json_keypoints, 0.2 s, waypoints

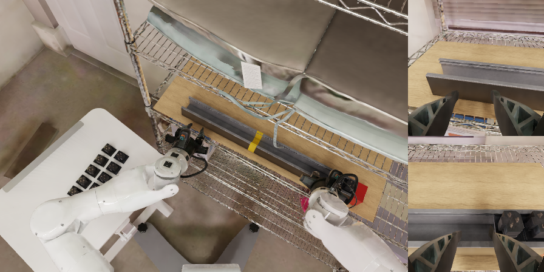R 362 -383 266, 63 -36 -69, -50 -87 -1, 39. L 540 34 262, 83 -33 -44, -36 -93 3, 44. Camera 72 22 1206, 43 -2 -90, 0 -100 2
{"right": {"points": [285.9, -340.1, 348.4, 376.6, -357.5, 266.3, 347.0, -408.7, 265.7]}, "left": {"points": [439.7, 74.3, 314.9, 528.2, 4.4, 262.8, 551.1, 64.2, 260.9]}}

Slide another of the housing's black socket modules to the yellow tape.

{"right": {"points": [270.7, -375.6, 352.9, 359.6, -393.6, 269.2, 330.1, -443.7, 268.8]}, "left": {"points": [485.1, 41.6, 297.1, 564.7, -39.4, 246.7, 595.9, 16.8, 246.6]}}
